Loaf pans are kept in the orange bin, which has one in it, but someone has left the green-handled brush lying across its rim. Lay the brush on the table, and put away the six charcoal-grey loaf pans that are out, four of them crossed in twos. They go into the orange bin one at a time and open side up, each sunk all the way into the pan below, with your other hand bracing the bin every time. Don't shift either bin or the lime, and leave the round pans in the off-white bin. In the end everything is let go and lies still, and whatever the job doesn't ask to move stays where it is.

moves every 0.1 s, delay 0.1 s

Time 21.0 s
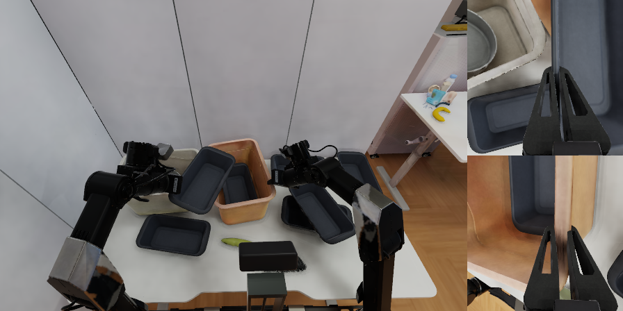C547 R530665364448576538585550516012 L460637350532572561594486469007

L536505520501492499493
L535507519500491500493
L534510518500491500493
L531513517500492500493
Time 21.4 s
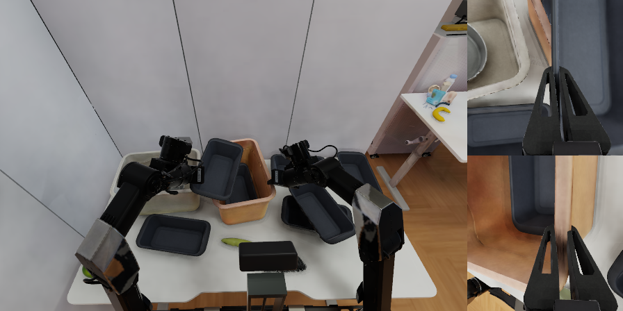C547 R530665364448576538585550516012 L472639358520571568598487484007

L526514514500494501493
L521511511500495500493
L513506506
L509506504500498500493
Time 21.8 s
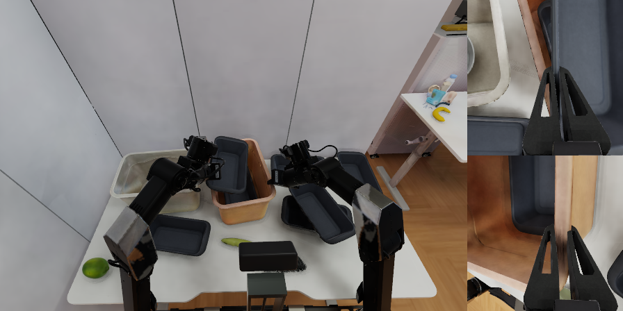C547 R530665364448576538585550516012 L479644363513571569599489492007

L507505503500497500493
L508504502500498499493
L507504502500498499493
L505503502500497499493
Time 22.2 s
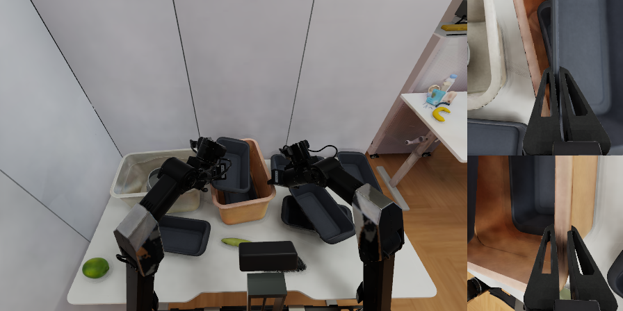C547 R530665364448576538585550516012 L481646365509571570600491497007

L506503501
L506502501500498499493
L505502501
L503500500
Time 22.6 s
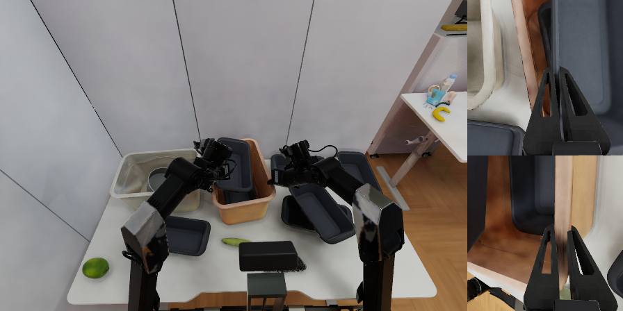C547 R530665364448576538585550516012 L483648366506571570600491501007

L501498499
L500496498
L499496498
L499495498
L499495498
L499495498
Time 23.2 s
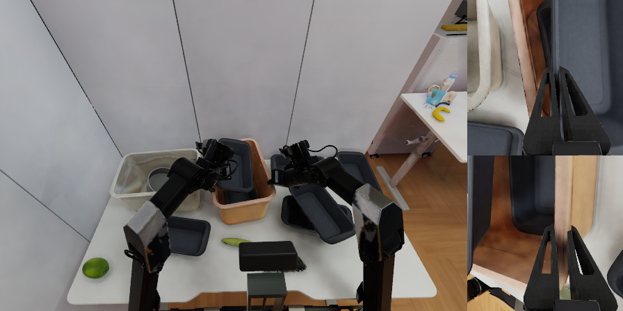C547 R530665364448576538585550516012 L483649366506571570600491501007

L499496499
L499498499
hold
hold
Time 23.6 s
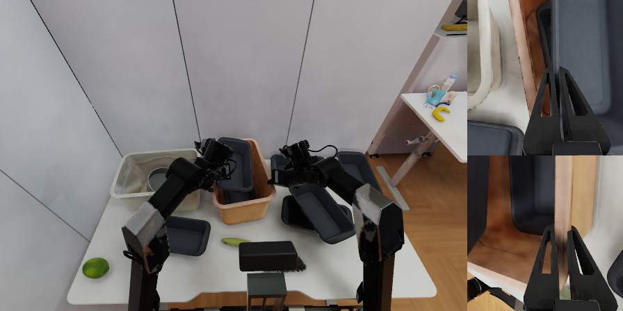C547 R530665364448576538585550516012 L483648366506571571600490501007

hold
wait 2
L505514503499495502493
L508527507498491504493
L514538503496491506493
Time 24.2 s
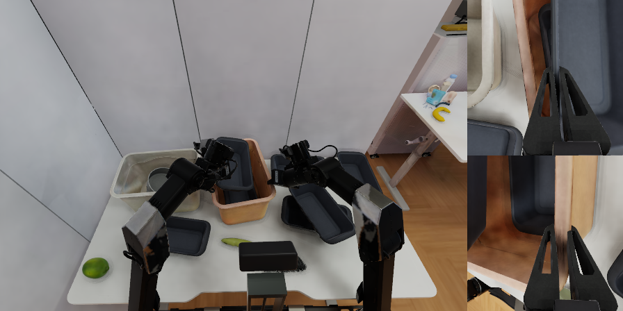C547 R530665364448576538585550516012 L484651367499570571599491510007

L516545499494490507493
L514541497494492507493
L513536499495496507493
L511531501497498506493
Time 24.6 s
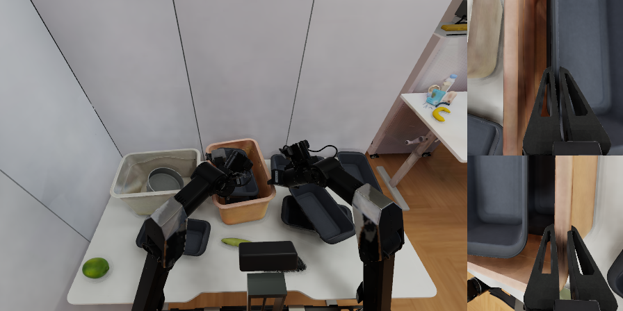C547 R530665364448576538585550516012 L488663367488574566598497520007

L510528501497498506493
L508523500498498505493
L507520500498499504493
L504514500498500503493
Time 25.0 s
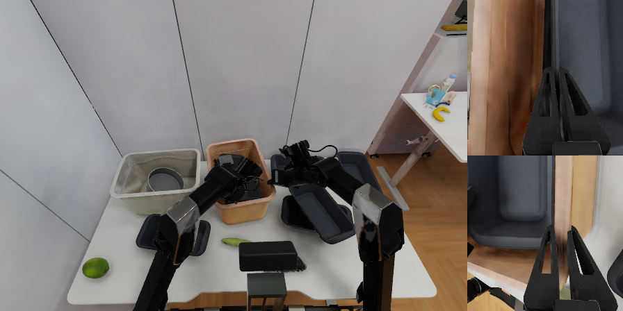C547 R530665364448576538585550516012 L491671367483575564597502523007

L501511500
L500510500
L499509499499499501493
L498508498
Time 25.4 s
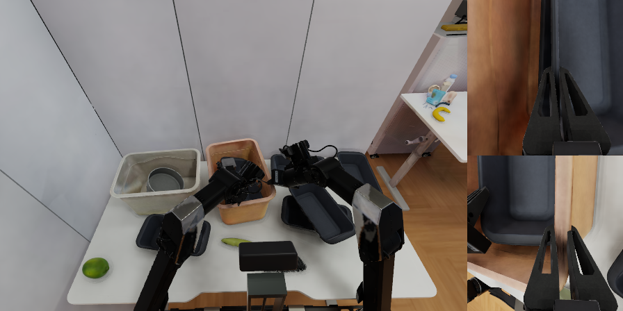C547 R530665364448576538585550516012 L492675367482575563597503523007

L499507499499499500493
L499507499
L498504500499500501515
L498502500499500501515
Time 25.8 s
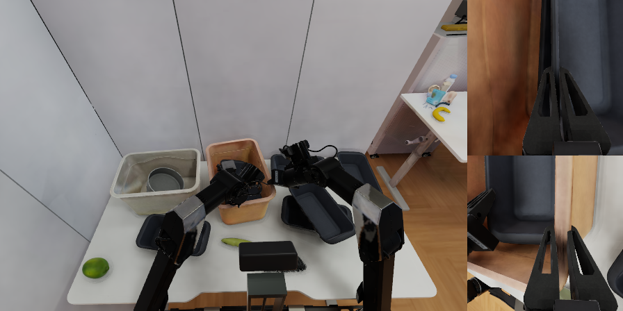C547 R530665364448576538585550516012 L492677367482576562597503524010

L499500499499500501510
L499502499
L499504499
L499505498
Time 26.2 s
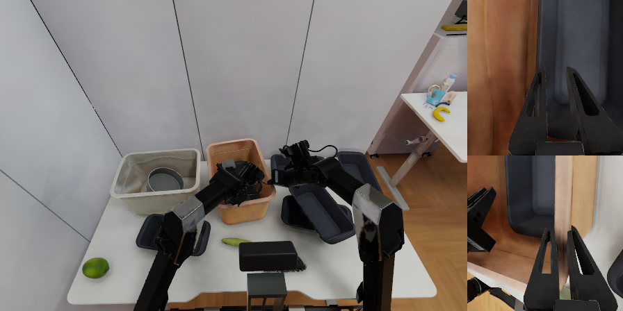C547 R530665364448576538585550516012 L492676367483576563597502524020

L499505499
L499503499
hold
hold
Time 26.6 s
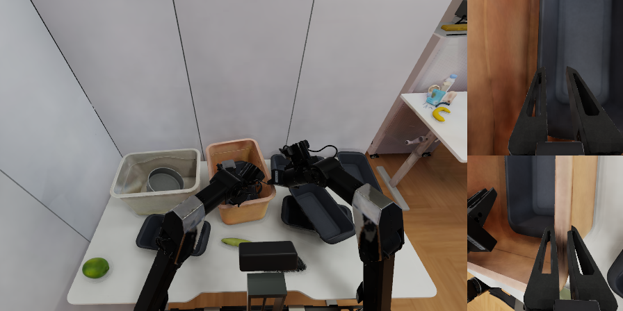C547 R530665364448576538585550516012 L492676367482576563597503524020

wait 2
L502485501504498497500
L505470501509496495500
L498456494512493493500
L492451485513491491500
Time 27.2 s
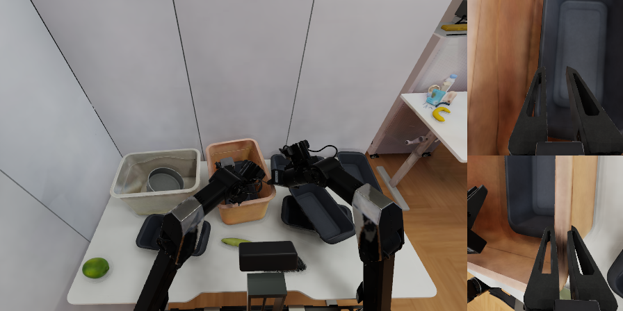C547 R530665364448576538585550516012 L492669367481571568595497531020

L480454478511487492500
L472460474509485492500
L470475475505485494500
L469486475503485495500
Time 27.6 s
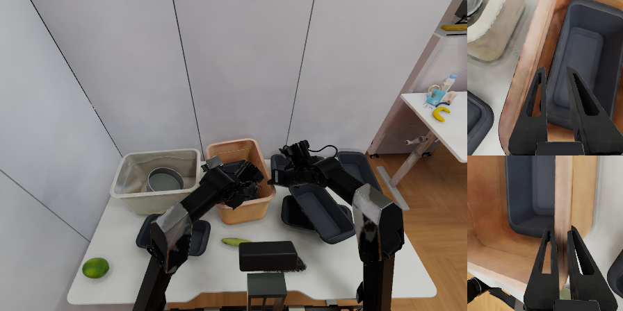C547 R530665364448576538585550516012 L482656358472565571585483550020

L479493483501490498500
L480500482500490498508
L477506479501486497508
L480505482499490499500
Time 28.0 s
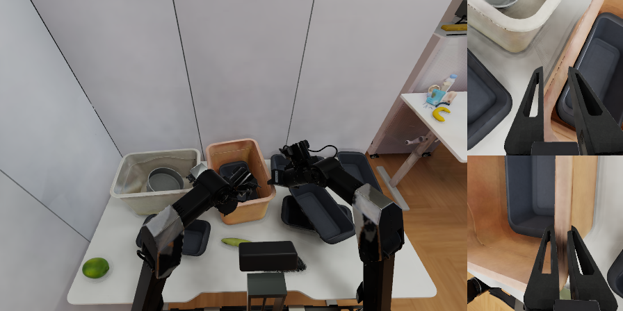C547 R530665364448576538585550516012 L473658350460566564572480566027

L482507481499491499505
L481513477500487498505
L482512478499490500500
L484513478499491500505
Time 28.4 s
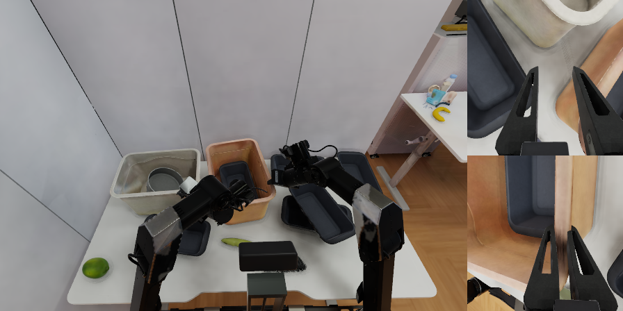C547 R530665364448576538585550516012 L467662343452567557562479576032

L484517476500488498505
L485517476500489499500
L485517475499490499506
L485518473499489499505
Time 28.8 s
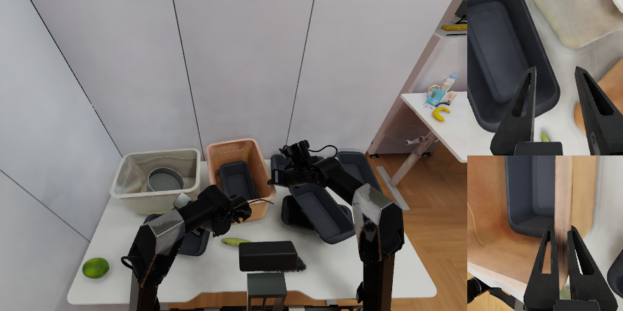C547 R530665364448576538585550516012 L461671332444568547544477587039

L486518473499489500500
L487519473499489500500
L488519473500490500500
L489516476500492500500
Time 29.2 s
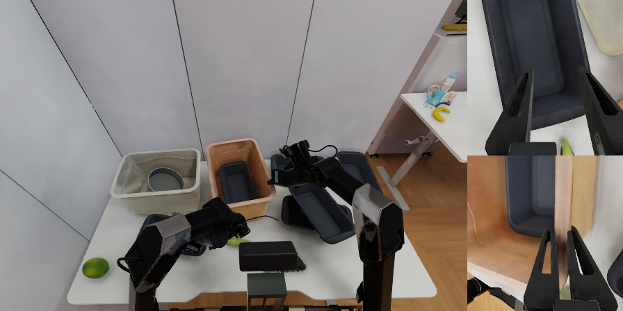C547 R530665364448576538585550516012 L456678323438568538530477592040

L492512481499494500500
L494509486500494500500
L496508488500495500500
L497507490499497500500
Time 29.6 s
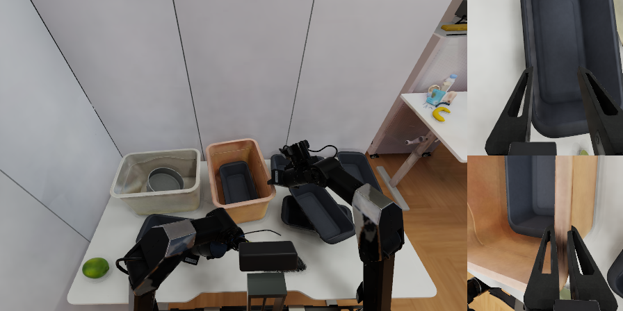C547 R530665364448576538585550516012 L454682317434568531522477595040

L497506492500497500500
L498505493
L498504493500498499500
L498504493
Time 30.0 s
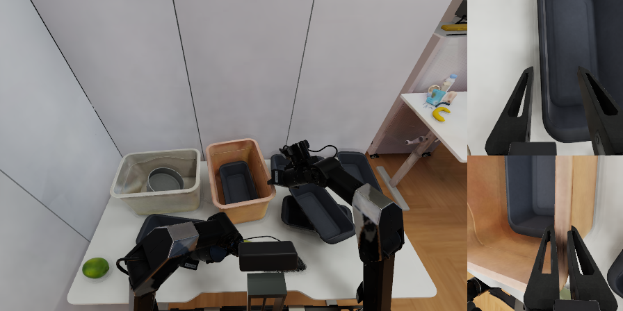C547 R530665364448576538585550516012 L453684313433568529518478596040

L498504494500498499500
L498503495
L499502497
hold
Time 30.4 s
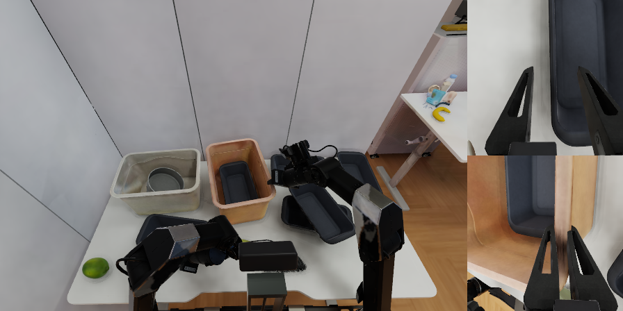C547 R530665364448576538585550516012 L452686312433569527516478596040

hold
hold
hold
hold
hold
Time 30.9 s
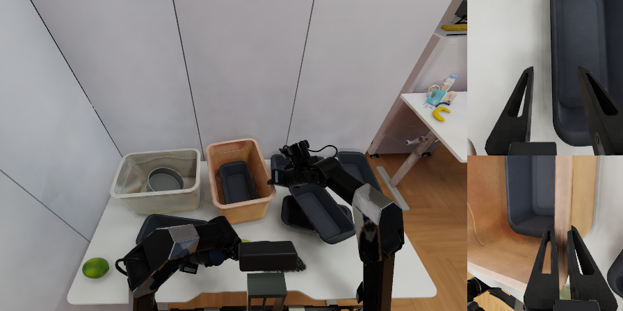C547 R530665364448576538585550516012 L452686312433569528516477596040

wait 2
L498505502
L495510504
L492513505500499501492
L491512505500499501492
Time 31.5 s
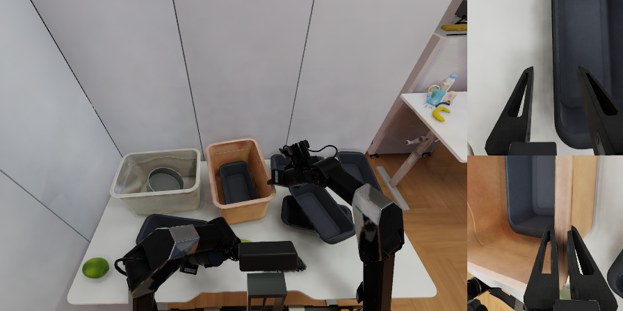C547 R530665364448576538585550516012 L452689312434570528516477596038

L492511504500499501495
L494509503
L495507503
L495507503
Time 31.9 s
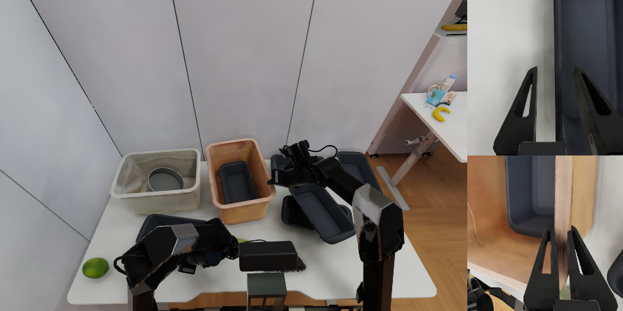C547 R530665364448576538585550516012 L450693314434570527515477596033

L495507503
L495506503
L495506503
L497504502500500501467
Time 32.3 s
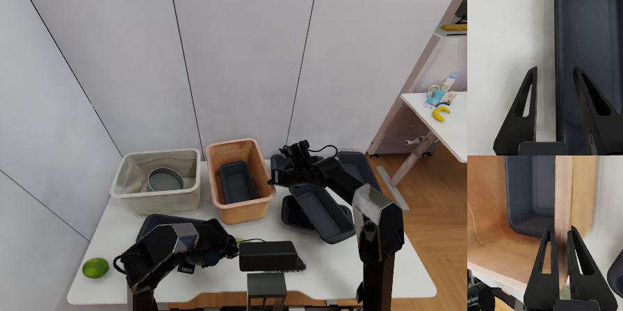C547 R530665364448576538585550516012 L448695314434570528515477596033

L498501501500500501467
L499500501500500501482
L499501500499500500492
L499501500499500500492
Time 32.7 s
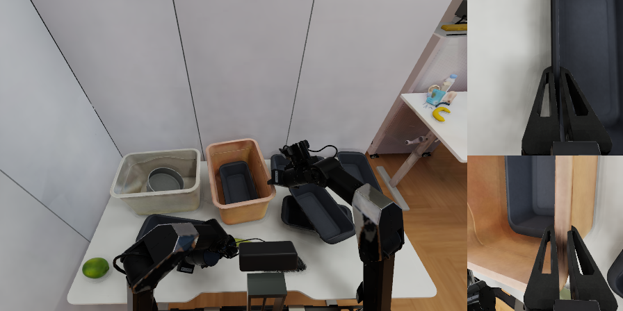C547 R530665364448576538585550516012 L448695315433569528516476596008

L499501500499500500492
hold
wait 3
L494493497
L487486495499501498492
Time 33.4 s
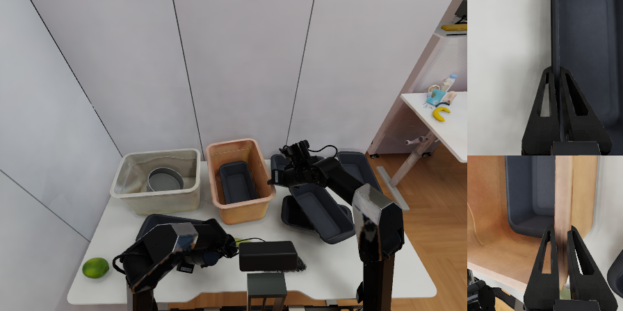C547 R530665364448576538585550516012 L447695315433569528517477596008

L478475492500503496492
L473465491502503494492
L468455489504504493493
L465449489506505492493
